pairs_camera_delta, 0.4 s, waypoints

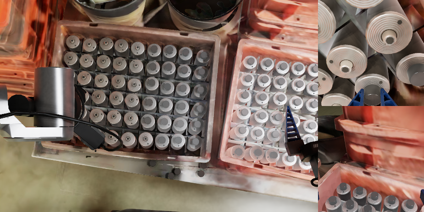R 316 3 803, -18 -88 43, 98 -20 2, 101. L -228 8 935, -16 4 99, -63 76 -13, 14. Camera 1020, 0 -18 -98

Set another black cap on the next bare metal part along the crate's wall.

L: position x=+0 y=+1 z=+1 rotation rx=-0.1 ry=-0.1 rz=-0.3 grip=+15
